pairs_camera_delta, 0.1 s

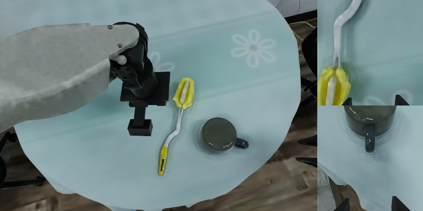R 323 102 455, -62 7 78, 35 -86 36, 37. L -11 -8 508, 19 37 91, -98 0 20, 36. Camera 588, -1 -39 -92

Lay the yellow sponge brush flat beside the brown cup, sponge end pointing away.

done
